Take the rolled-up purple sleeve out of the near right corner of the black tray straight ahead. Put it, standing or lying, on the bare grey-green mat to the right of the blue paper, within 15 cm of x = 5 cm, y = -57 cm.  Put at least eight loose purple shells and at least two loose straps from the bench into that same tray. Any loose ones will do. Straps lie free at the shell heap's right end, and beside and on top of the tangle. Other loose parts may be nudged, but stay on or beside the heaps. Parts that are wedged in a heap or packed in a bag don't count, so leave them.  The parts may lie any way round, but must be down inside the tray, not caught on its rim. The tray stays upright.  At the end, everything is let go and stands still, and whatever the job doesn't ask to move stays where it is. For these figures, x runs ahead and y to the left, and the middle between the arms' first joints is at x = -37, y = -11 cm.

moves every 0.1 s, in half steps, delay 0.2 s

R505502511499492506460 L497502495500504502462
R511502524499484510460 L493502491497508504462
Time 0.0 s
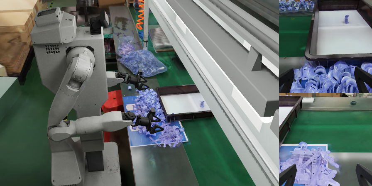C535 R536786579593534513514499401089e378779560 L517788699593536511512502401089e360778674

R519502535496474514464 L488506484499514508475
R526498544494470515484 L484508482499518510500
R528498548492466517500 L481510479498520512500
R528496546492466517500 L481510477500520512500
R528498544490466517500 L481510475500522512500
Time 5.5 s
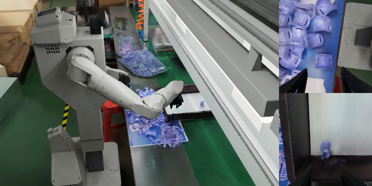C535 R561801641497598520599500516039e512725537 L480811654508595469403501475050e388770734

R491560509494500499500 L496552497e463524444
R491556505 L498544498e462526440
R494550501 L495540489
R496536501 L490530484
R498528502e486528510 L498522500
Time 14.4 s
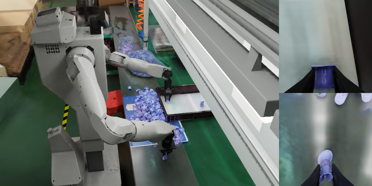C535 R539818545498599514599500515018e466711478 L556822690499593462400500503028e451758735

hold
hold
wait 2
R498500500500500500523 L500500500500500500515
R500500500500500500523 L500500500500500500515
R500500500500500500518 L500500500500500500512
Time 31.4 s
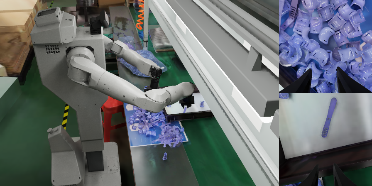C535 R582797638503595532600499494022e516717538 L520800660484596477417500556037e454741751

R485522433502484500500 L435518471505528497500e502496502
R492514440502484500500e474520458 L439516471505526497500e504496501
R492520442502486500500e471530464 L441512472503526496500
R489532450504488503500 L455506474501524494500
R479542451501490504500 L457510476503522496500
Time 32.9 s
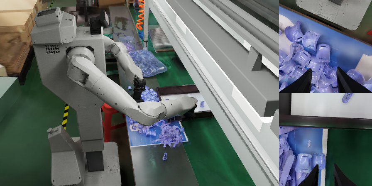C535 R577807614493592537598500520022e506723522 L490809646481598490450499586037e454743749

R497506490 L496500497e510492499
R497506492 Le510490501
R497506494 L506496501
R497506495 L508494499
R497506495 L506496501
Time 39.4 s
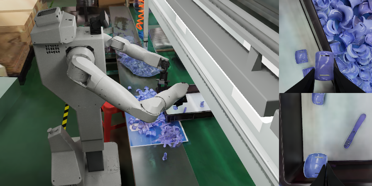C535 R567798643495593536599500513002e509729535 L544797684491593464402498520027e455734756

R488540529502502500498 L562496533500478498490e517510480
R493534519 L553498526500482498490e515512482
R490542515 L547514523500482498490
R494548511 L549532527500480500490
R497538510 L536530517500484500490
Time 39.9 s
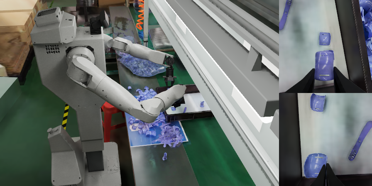C535 R565806649496593537599500511002e508734540 L558795693499593463400500502027e458735752

R495534507 L521542509500488500490
R495536507 L518550502498490500490
R497534506 L518560504498488500490
R495524505 L508540499500494500490
R495518505 L503532496500496500490
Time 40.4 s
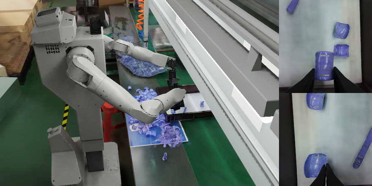C535 R565814651496593538599500510001e507737543 L566805698504593463401500489027e460738748

R499514504 L505526495
R499514504 L505528497500496498490
R497514504 L503522494
R497514504 L501522494
R497512506 L503520496
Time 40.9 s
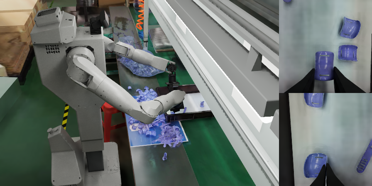C535 R565818651496593538599501510001e507739545 L566813698505593463401500485027e460741746

R497510504 L505516497500498500490
R497508504 L503514494
R497510504 L503516494
R497508504 L501512494
R497506504 L501506496
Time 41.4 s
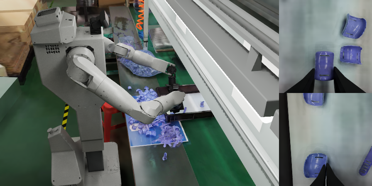C535 R565820651495593538599501511001e506739545 L566817698505593463401499483027e461743744

R497504504 L501502496
R497502504 L503500496
R497502504 L503500496
R497502504 L503498496
R497502504
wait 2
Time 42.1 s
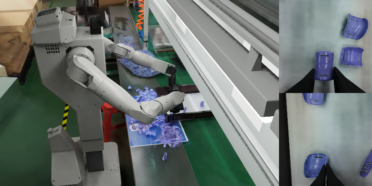C535 R565820651496593538599500511001e506740546 L566819698505593463401499483027e461744744

hold
hold
R500500500500502500514 L500500500500500500514
R500500500500502500514 L500500500500500500513
R500500500500500500512 L500500500500500500510
hold
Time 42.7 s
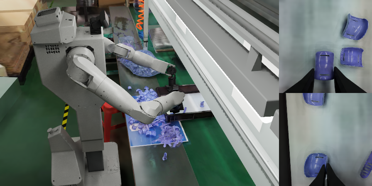C535 R565821651496593538599500511008e506740546 L566819698505593463401499483033e461744744

hold
hold
hold
R500478498 L498472502
R498456498 L496444501
R494436497 L487428508
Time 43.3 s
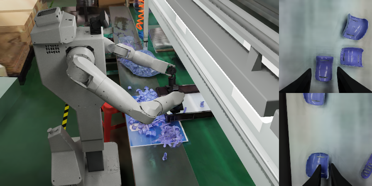C535 R564821651496593537599500511014e506740545 L566818697505593463401499483038e460743744

R501426492 L483422524
R496432483 L467432536
R487442480 L452448540
R473458474500498502500 L436474541
R468470469 L427494542
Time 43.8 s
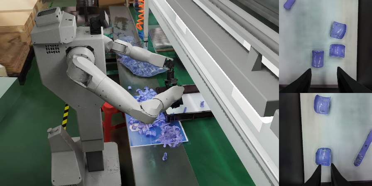C535 R562807651496593537599499511014e507735540 L561803699506593463401500484038e456738752

R479484477 L445506531
R479492477500500500507 L445508531500498502509
R473496476500500500507 L441502530500498500509
R469496479500498500505 L444498526500498500506
R467502473 L440504540e439488530
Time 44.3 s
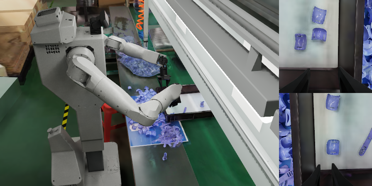C535 R556801646496593537599500513018e506732532 L548801705506593463401500484043e443734761

R466502471 L436502541e435484531
R468502471 L437504530
R466504471e489488466 L433510535
R464502471500498502500e489486464 L434506537
R470498472 L439504530
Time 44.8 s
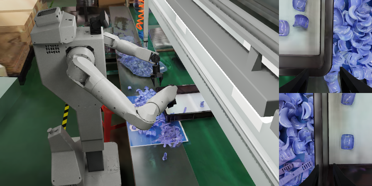C535 R548801641495593537599500513021e502732525 L535800713507593464401500483046e430730768

R472496472 L440504538
R466500469 L436506538
R464502471 L439506530
R462508466 L436512538
R458506466500498500500 L434512537
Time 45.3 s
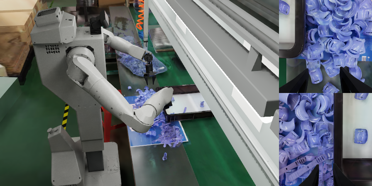C535 R540800635494593537599500515021e499730517 L520801719507593463401500483046e418722774

R460506468e483486465 L435512529
R462506466e483484465 L434514537
R458506466 L434514539
R462500466500498500500 L433514535
R457508464 L428518538
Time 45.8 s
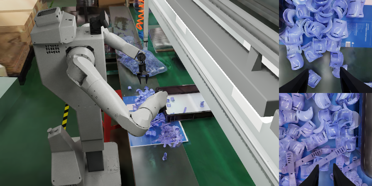C535 R530803628493593537599501516021e494729509 L507804726507593463401501483046e408712779

R449514461 L430516537
R449516463 L435514531
R443518458500496502500 L447512529
R444516456 L460508523
R451512459 L472504514
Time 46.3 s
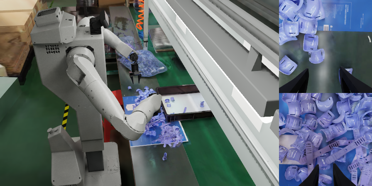C535 R520803621493593537599501517021e488728501 L493807733507593463401500483046e400702781

R451514459 L472504514
R454512465500498500500 L474504515
R456510470 L474504515
R465510473 L480504511
R475508478 L483502508
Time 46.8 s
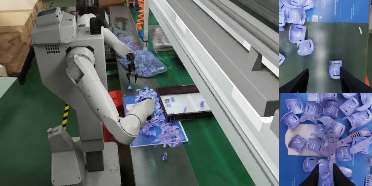C535 R508806611493593537598500519021e479725493 L485809737506593464401500483046e397696782

R478506483 L485502508
R480506485500498500500 L485502508
R482506487 L487502508
R486504488 L487502506
R487504490 L489500505
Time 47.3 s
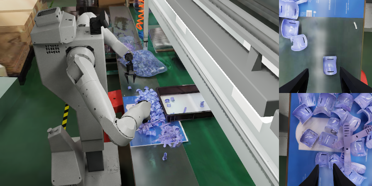C535 R502808607492593537598500520021e475724489 L482810738506593464401500483046e395693782

R486504488 L489502507
R486504488 L489500507
R489504492e487506494 L491500505
R497502495e490508499 L495500503
R494504497
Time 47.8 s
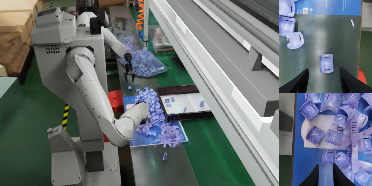C535 R500809605492593537598500520021e472723487 L480811739506593464401500483046e395692782

R496502497
hold
hold
R496518499 L498516498
R492538503498498500500 L499534496500498500500
R489550505 L499546494
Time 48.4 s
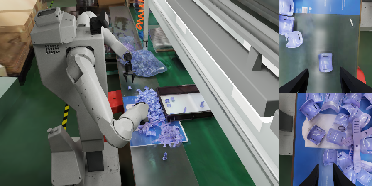C535 R499809605493593537598500520021e471725487 L480811739506593464401500483046e395692782

R489554507 L495552489498498502500
R493544507 L499548494
R497538504 L500544498
R497528504e491522507 L502534498
R497522504e489522507 L500526498
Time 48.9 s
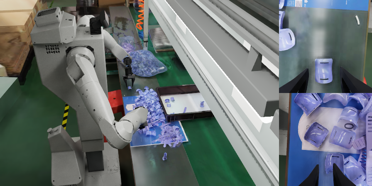C535 R498819605492593536598500521021e471728489 L479821739506593463402499481046e396699782

R494516503502500502478 L502514498500500498466
R492508503502500502478 L500506500502500498466
R498502502500500500490 L500502500502502500478
L500502502500502500485
L500502500500500500485
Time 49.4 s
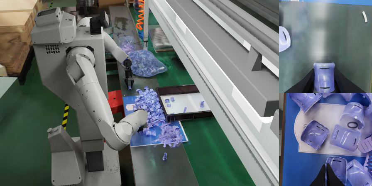C535 R498823605492593536598500521002e470731490 L480825738507593463402500481028e397702781

L500502500500500500485
R500476502 L500476500
R498452502 L500452500
R498436502 L499434504
R510430497 L501432510
R509458495 L509454509
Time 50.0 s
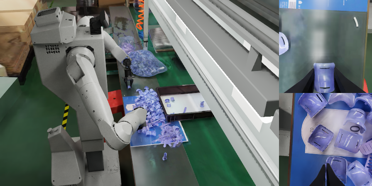C535 R496818606491593536598501522002e470730489 L478821737505592462402498482028e396700781

R505486497 L505482505
hold
hold
hold
hold
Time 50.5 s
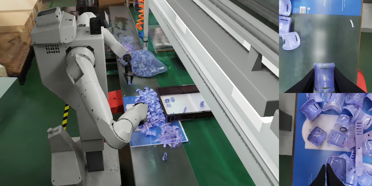C535 R498811605493593537598499521002e470727487 L479813738507593463402500482028e395693782

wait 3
R513494510 L519492491
R523490521 L539486481
R541484540502498500497 L556482472
R553476554502496498497 L565478471
R564472559 L556480474
R562472559502496498497 L552482475
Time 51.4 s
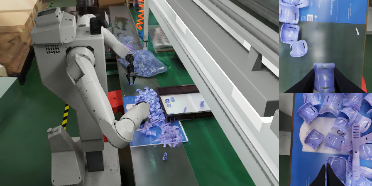C535 R501810609491593536598502521002e473728490 L485811735505593463402498481028e397698782

R541482540 L536488485
R541482538 L538488485
R546478545500498498497 L543486482
R537484536 L536488489
R544478547 L545484480
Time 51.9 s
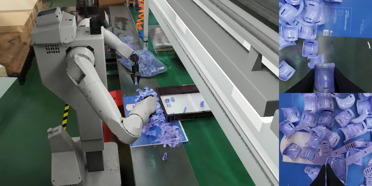C535 R512806619490593536597502523002e483731500 L494808730505593462402497481028e401705781

R546478547502496498497 L545484480
R540486532 L538488487
R541482538 L545484478501502496490
R542480544500496500497 L550482477
R552484548e546490549 L564480473
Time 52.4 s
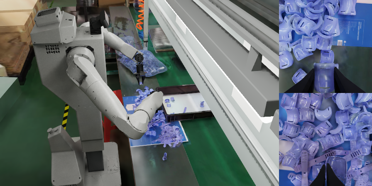C535 R522803628490593536597501524002e492731509 L503805726505592462402498481028e407712779

R555480556503496496497 L574478464
R551478552503496496497 L574482464
R546488547 L575484466e553556471
R543494542 L578486464e555558467
R539494542502496498497 L576492460
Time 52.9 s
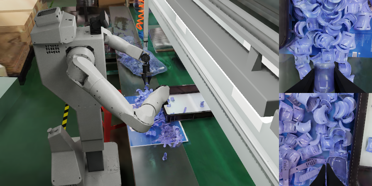C535 R533799637490593536597501526002e499730518 L515803720505593463402498481028e415720776

R522494529 L547500470
R527494526 L550498473
R531496526 L560496476
R529496522 L559496482
R524494528 L563490466
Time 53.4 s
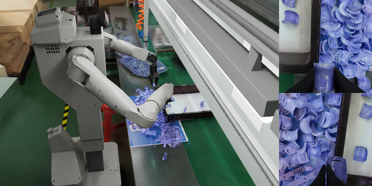C535 R540800645489593536596501527002e505730527 L531801713505593463402498481028e427731768

R524494530 L563496466
R524496528e520488529 L562498476502502498490
R525496526500496498498e520486531 L565492467
R528492528 L567492465
R527492526 L560494474
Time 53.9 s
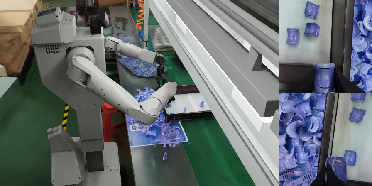C535 R546800650488593535596502528002e508730534 L545801706505593463402499482028e440737761

R524496528 L561494468
R527500526 L563496466
R523500521 L553496479
R523504523 L555492471
R525510526500496500498 L559496470
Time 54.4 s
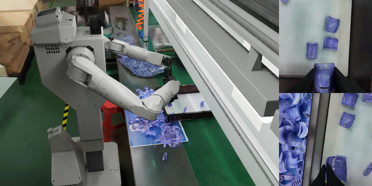C535 R552801655488593535596501528002e511729540 L559801700506593464402499481028e453740752

R528520528 L568506475
R524524530 L566508463e555514441
R515534522 L555524465e546518442
R514542518 L547540470
R505552511 L529552482
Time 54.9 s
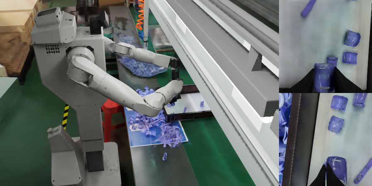C535 R558805660488593536596501529002e512730548 L573803694506593464402499482028e465742742

R501552506 L519554493
R497542506500496500498 L510548497
R499530504 L504542501
R501520504e489520509 L500534500
R501516504e489520507 L500528498
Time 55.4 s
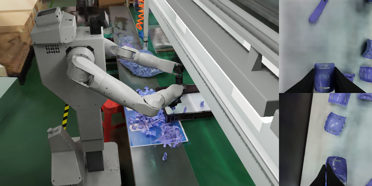C535 R559816662487593535595502530002e511735554 L579813691506593463402499482028e471745732

R497518504 L500524498
R495516503 L502520500
R497512504 L500518502
R499508506 L502518502
R499510504 L500518500
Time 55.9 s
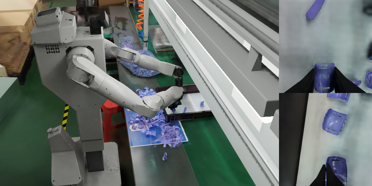C535 R560819662488593535595501530002e510738555 L579819690506593463402499482028e471746730

R499510504 L500516500
R498506502 L498510498
L500504500
hold
hold
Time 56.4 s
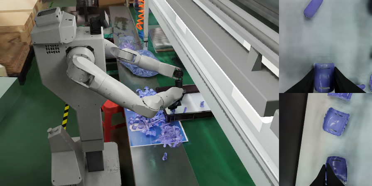C535 R559821662487593535595502530002e509738556 L579822690506593463402499482028e472747728

hold
hold
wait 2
R500500500500500500514 L500502502500502500514
R500498502500500500514 L500502502500502500514
R500500502500500500512 L500500502500500500512
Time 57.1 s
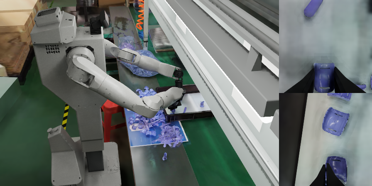C535 R559821662488593535595501531003e509738556 L580822690506593463402500482028e472747728

R500500500
R500498500
R500500500
hold
R500472498 L498474500
R498444498 L498446500500504500500
R495426495 L495424507502506500500
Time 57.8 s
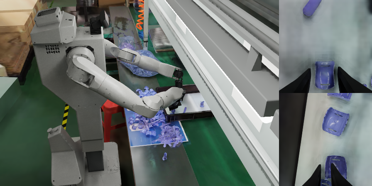C535 R559821662488593535595501531015e510738556 L579822690506593463401500483040e471747729

R504416486 L494418517502506498500
R496428473500504498500 L484418530502510498500
R483444465 L471430536504512499500
R472466458498504500513 L455456546504512499511
R466482453498504500513 L446474553504514499511
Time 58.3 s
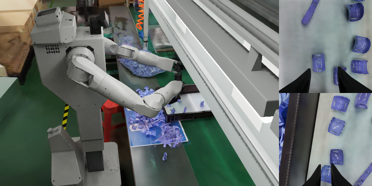C535 R557805661489593535595500531015e511732549 L575806691503593464400499490040e469743737

R476490466498502500508 L458492541504510501506
R474498466 L454502542504510503500
R473500462 L446504539502514502500
R468498467500502502500 L447502535502514500500
R470504457 L445504547504510501500
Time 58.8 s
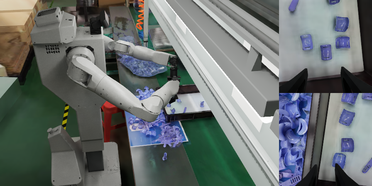C535 R550800653490593535596499529027e509730538 L566800701500594467400501501049e461738748

R468504455 L440504550504512501500
R467502459498502502500 L446502543504512501500
R467504459 L443504545504512503500
R466504457498504500500 L439504546504514501500
R463502461 L444502541502514500500
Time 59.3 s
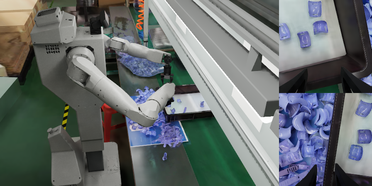C535 R543801644490594534596500528027e505730528 L553800711497595469401501512049e451735757

R462506452 L441504546504512501500
R463506450498504500500 L441506548504512501500
R464506453 L443504545504514501500
R460508452 L443510547504514501500
R459508450498502502500 L441516548504514501500
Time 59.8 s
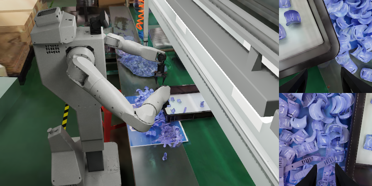C535 R534801635491594533596499527027e499730518 L539800720493596472403500524049e440731765

R459508450 L439518546504514501500
R457512446496504501500 L437526550504514501500
R457512446 L441526544504514499500
R457512449498504500500 L450526539504512501500
R469510459 L461520531502508500500
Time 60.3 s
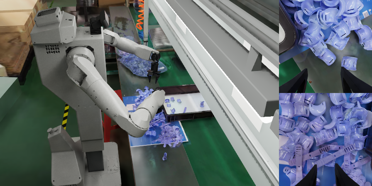C535 R525802624492594532597500525027e492729507 L526804730491597476407500537049e430725771

R474508466 L473516522502506500500
R480506473498502502500 L475514517502506500500
R481504477 L478514515
R483506479 L482512514500504500500
R485506480 L484510514
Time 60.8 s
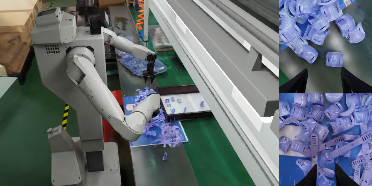C535 R518804617492595532597500523027e486728500 L518808736489597478410499543049e424723773

R486506482 L486508512502504498500
R488504486498502500500 L486508510
R488504486 L486508510500504500500e488504500
R488504486e495490489 L488508510e490506499
R491504489e499490494 L489510505
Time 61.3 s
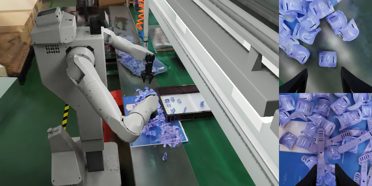C535 R515805613493595531597500523027e484727497 L515810738489597479411500546049e422722774

R497500494 L492508501
R506494501
R504494501
R502496500
hold
